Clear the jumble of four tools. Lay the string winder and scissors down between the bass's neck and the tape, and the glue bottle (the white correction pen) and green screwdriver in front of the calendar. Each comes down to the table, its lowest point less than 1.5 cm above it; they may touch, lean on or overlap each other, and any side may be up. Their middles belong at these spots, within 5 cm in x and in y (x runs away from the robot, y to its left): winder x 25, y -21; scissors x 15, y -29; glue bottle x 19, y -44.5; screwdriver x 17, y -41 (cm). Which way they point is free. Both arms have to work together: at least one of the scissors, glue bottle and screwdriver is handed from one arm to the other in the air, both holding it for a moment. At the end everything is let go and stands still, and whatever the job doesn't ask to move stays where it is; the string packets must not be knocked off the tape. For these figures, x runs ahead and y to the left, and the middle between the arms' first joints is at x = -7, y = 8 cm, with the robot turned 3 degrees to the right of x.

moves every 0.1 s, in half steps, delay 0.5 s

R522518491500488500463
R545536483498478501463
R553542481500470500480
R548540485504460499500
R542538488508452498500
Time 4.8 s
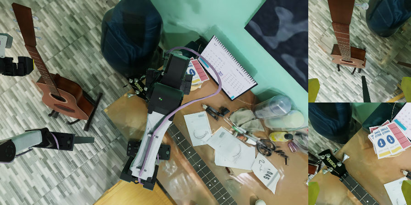C580 R511691305505588548599500488094 L375694321506590544599498489095

R539538491506452500500
R544542492506450500500
R544546494506448500500
R541544491506450500500
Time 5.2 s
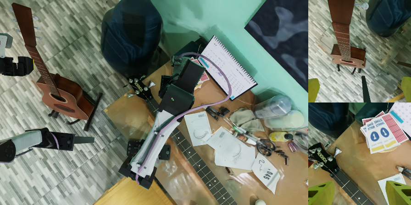C580 R519698301503590544600501491058 L375694321506590544599498489095

R542544488506450500500
R544544486507450502500
R541544484505454503500
R539546483505452503500
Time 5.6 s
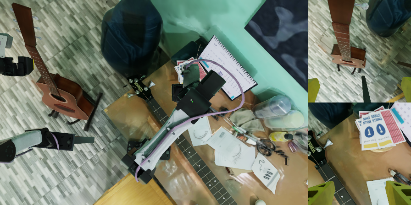C580 R529705298495590544600501508058 L375694321506590544599498489095

R541542483505452503500
R539536483507456502500
R543536482505456503500
R542536480506454504500
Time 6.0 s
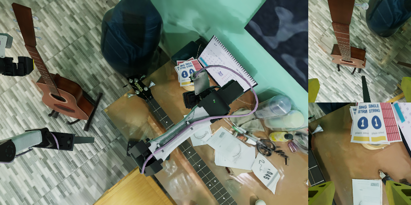C580 R539714294487590542596501527058 L375694321506590544599498489095

R540534481504458505500
R537542479504460507500
R531544477502460506500
R528544476500462506500
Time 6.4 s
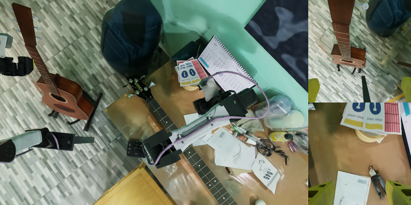C580 R549723291480590538589501545058 L375694321506590544599498489095

R513528481500472506500
R505526484498482507500
R499522485499490509500
R504526486499494509500
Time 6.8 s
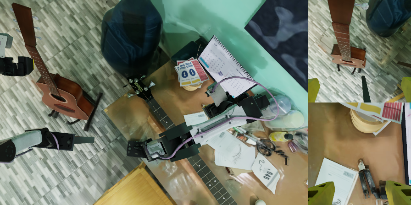C580 R559730288474590535580500560058 L375694321506590544599498489095

R506528487499496509500
R505526490498498507500
R501520491500498506500
R498518492499498509500
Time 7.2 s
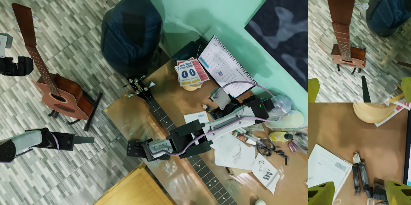C580 R564737286470590532572499570058 L375694321506590544599498489095

R495520491499498511500
R493524492497500511500
R495520491497500511500
R491514492497500511500
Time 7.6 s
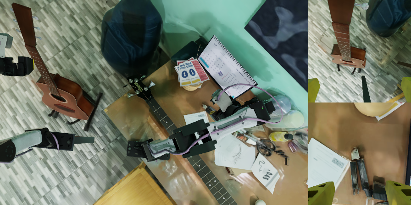C580 R567740285470590531571499571058 L375694321506590544599498489095

R487512492497500511500
R485508492499500511500
R485504492499498511500
R483504493497498511500
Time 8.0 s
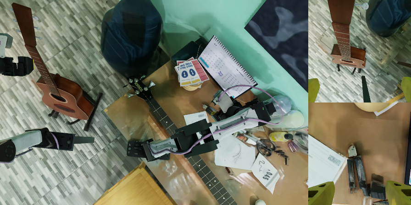C580 R569743285471590531570498571058 L375694321506590544599498489095

R481504494497500511500
R482504495497500511500
R482504495497500511500
R482504495497500511500
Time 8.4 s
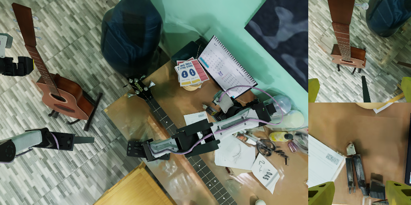C580 R569744285471590531570498571058 L375694321506590544599498489095

R482504495497500511500
R481504494497500511500
R482504495497500511500
R482504495497500511500
R484504495499500511500
R484502495499500511500
R484502497499500509500
R484502497499500509500
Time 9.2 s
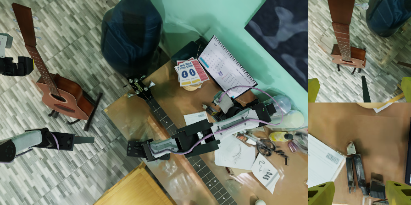C580 R569744284471590531570498571058 L375694321506590544599498489095

R482532497499504509500
R480558498499508509500
R481572500500512506500
R496550506503510501500
R504538513503508497500
R507532516505506496500
R498534513504504501500
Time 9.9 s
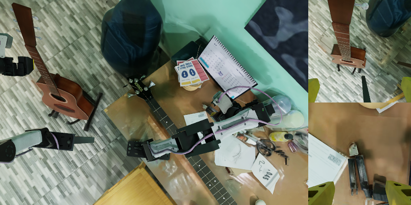C580 R567747284468590530570501571058 L375694321506590544599498489095

R494532513
R494528515
R492524515
R492522515
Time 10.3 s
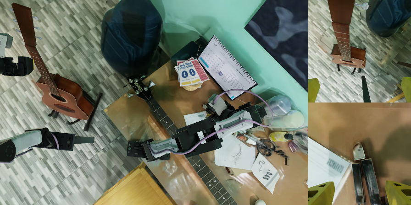C580 R566755283468590530573503568058 L375694321506590544599498489095

R490520516
R490520514
R488516514504502505500
R489512512502502506500
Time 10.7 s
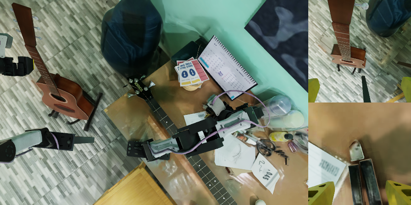C580 R566760283469590531573502568058 L375694321506590544599498489095

R489506512504502505500
R491504511504502505500
R489502510502502506500
R489502510502502506500
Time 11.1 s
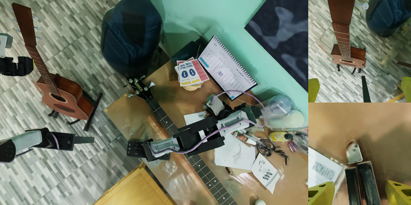C580 R566763284470590531573501568058 L375694321506590544599498489095

R489502510502502506500
R488502508502502506500
R488500508502500508500
R488500508502500508500
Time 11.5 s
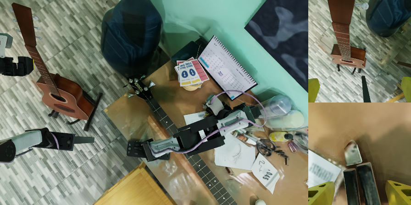C580 R566764284471590531574501568058 L375694321506590544599498489095

R488500508502500506500
R488500508502500506500
R488500508502500506500
R488500508502500506500
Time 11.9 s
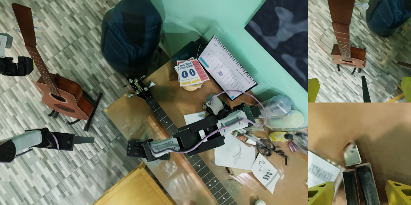C580 R566764284471590531574501567058 L375694321506590544599498489095

R488500508502500506494
R490500508502502506494
R491500505502502506488
R492500502502502506488
R494502500502502506488
R494502500501500504488
R494500500501500504488
R495500497499500504488
R495500497499500504488
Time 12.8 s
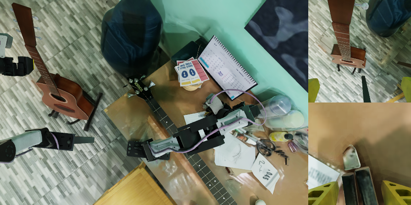C580 R565764285470590532574501567046 L375694321506590544599498489095

R495500497499500504494
R495500497499500504494
R494464500498500507494
R492426501497500511504
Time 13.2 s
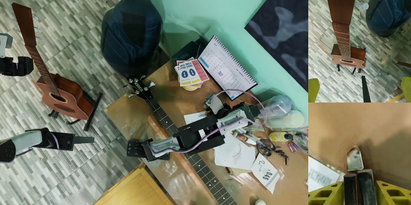C580 R565764286470590532574501567034 L375694321506590544599498489095

R496394508497500509500
R499376511498500507500
R493372511499500509500
R489368510497502509500
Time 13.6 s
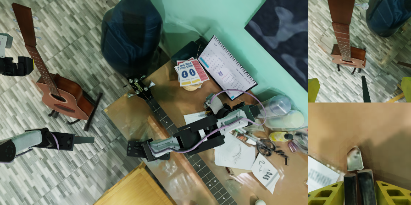C580 R565764286469590532574501567034 L375694321506590544599498489095

R483406506497502509500
R477446501497502511500
R475482495497502511500
R484490497498502507500
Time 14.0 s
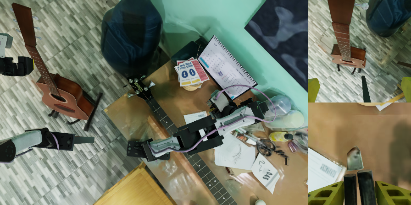C580 R567751287467589531574504568034 L375694321506590544599498489095

R494492500
R496492501
R496492501
R498492501
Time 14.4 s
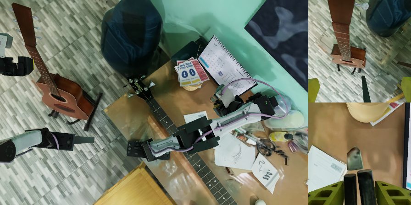C580 R567738289465589530574506568034 L375694321506590544599498489095

R498492501
R498492501
R498492501
R499492503
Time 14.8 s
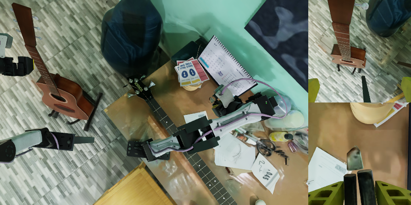C580 R566738288463588530574508567034 L375694321506590544599498489095

R499492503
R499492503
R499492503
R474490511502518499500
R451488518501534497500
R433484526500546494500
R442468536503554484500
R452466541506558481500
R458476539507562483500
R460482540506564485500
R461482542506566485500
R464482545508566485500
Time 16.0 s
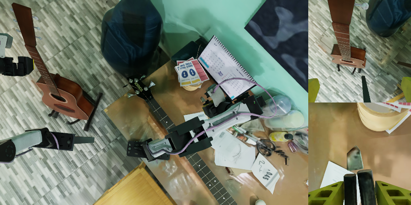C580 R554739289463588531581515556034 L375694321506590544599498489095

R468482544505568484500
R473484547505570484500
R476484550505570484500
R480484555507572483500
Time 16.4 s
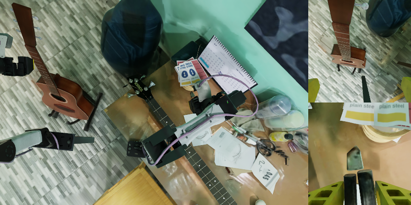C580 R541737293475589537594512533034 L375694321506590544599498489095

R483484558509574482500
R489484563510576480500
R493484568510578480500
R496482573513578481500
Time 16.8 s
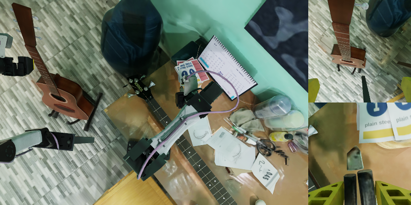C580 R528737298487591539599511507034 L375694321506590544599498489095

R499484576515580481500
R503494581517576480500
R503500587520572479500
R515520573525556481500
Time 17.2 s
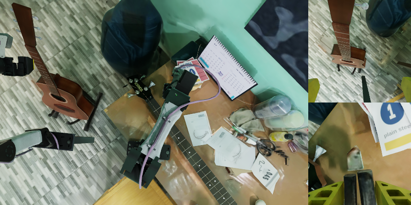C580 R518738304500593536598507481034 L375694321506590544599498489095

R526536559526540483500
R531544549527526485500
R528536541525516486500
R527530544525510486500
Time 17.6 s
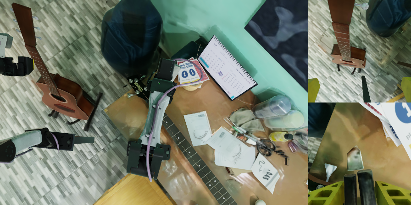C580 R510742312514595528589501454034 L375694321506590544599498489095

R525520544525508486500
R525516544523506486500
R524514541521506487500
R523508537521504487500
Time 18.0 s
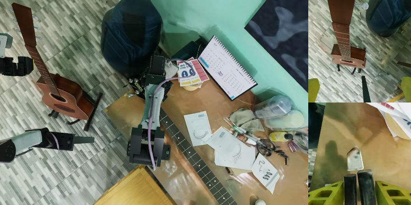C580 R509752315521595525580498440034 L375694321506590544599498489095

R522502535521504487500
R521500533521504487500
R522498535518504486500
R521500533518504486500
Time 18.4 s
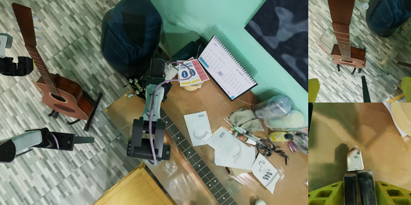C580 R509760316522594526579499438034 L375694321506590544599498489095

R521500531517504486500
R520498529517504488500
R519498525513504489500
R518498522513504489500
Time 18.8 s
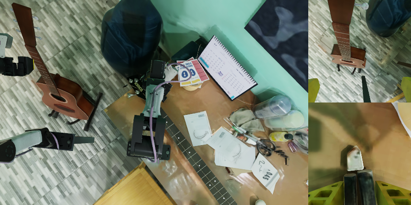C580 R509763317522594527579500438034 L375694321506590544599498489095

R517496520511504490500
R517496520511504490500
R516496518511504490500
R516496518511504490500
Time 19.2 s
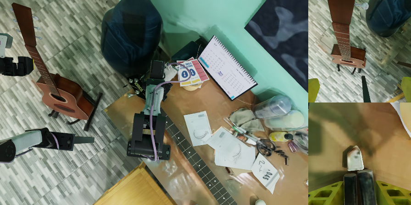C580 R510764318523593529578500438034 L375694321506590544599498489095

R516496518511504490500
R516496518510504491500
R516496518510504491500
R516496516510504492500
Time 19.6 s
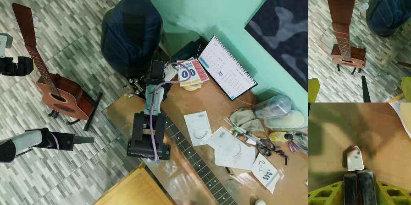C580 R510764319524592530578500438034 L375694321506590544599498489095

R513496515510504492500
R513496515508504493500
R513496513508502493500
R513496513508502493500
R513496513508502493500
R513496513508502493500
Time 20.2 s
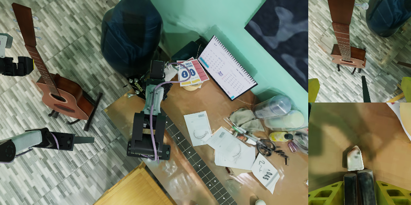C580 R510764319524592531578500438034 L375694321506590544599498489095

R513496513508502493500
R513496513508502493500
R512496511506502494500
R511496509504502494500
R511496509504502494500
R511496509504502494500
R511496509504502494500
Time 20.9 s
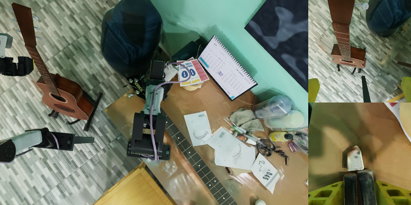C580 R511764320525591532578501437034 L375694321506590544599498489095

R509496510504502494500
R511496509504502494500
R509496508504502494500
R508496506
R508496506
R508496504
R506496504
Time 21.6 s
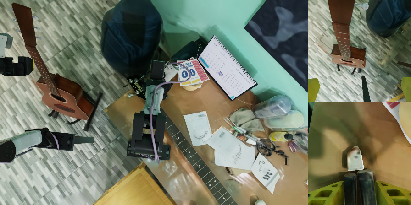C580 R511764320526591533578501437034 L375694321506590544599498489095

R506496504
R506496504
R506496504
R506496504
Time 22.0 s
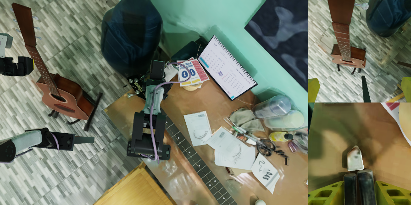C580 R511764320526591533578500437034 L375694321506590544599498489095

R506496504
R505496503
R503496503
R503496501
R501496502
R501496502
R501496502500500500514
R501496502501500502510
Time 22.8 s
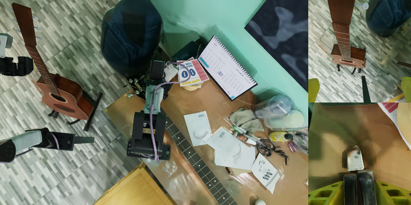C580 R512764321528590534577500437034 L375694321506590544599498489095

R501496502501500502506
R499496503
R499494503
R499496503
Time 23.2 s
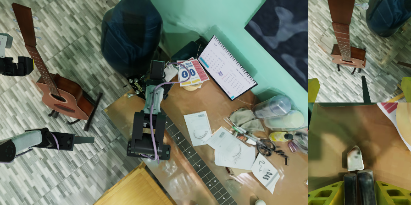C580 R512764321528590533577499436036 L375694321506590544599498489095

R501448502
R500402500
R501358502
R502330499506500500500
R520350466501508504500
R538382429494514506500
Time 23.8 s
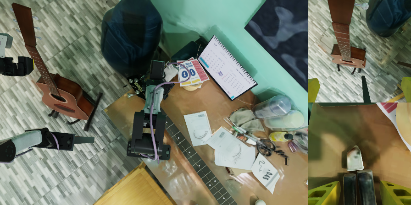C580 R512764320528590533577499436044 L375694321506590544599498489095

R554430407489524510500
R553460405489526512500
R548476415492526513500
R547480424496526514500
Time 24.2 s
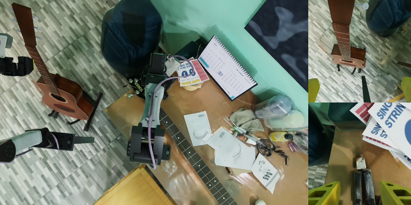C580 R513745323529588537577501436044 L375694321506590544599498489095

R550482427501528515500
R549484431502528514500
R527486453503516510500
R526490458501514510500
